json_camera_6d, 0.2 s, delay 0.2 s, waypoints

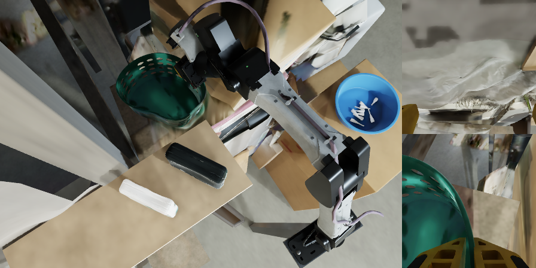R -46 -167 822, -61 -16 78, 61 -72 33, 4. L -339 382 592, -46 -55 69, 84 -53 14, 94. Camera 859, 0 -25 -97
{"right": {"position": [-0.046, -0.167, 0.822], "rotation": [-0.505, -0.677, -0.535, 0.615, -0.717, 0.327], "gripper": 0.004}, "left": {"position": [-0.339, 0.382, 0.592], "rotation": [-0.293, -0.644, -0.707, 0.836, -0.532, 0.138], "gripper": 0.094}}

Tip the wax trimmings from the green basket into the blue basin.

{"right": {"position": [-0.046, -0.168, 0.819], "rotation": [-0.487, -0.689, -0.536, 0.626, -0.704, 0.336], "gripper": 0.000}, "left": {"position": [-0.339, 0.382, 0.592], "rotation": [-0.291, -0.644, -0.708, 0.836, -0.531, 0.139], "gripper": 0.094}}
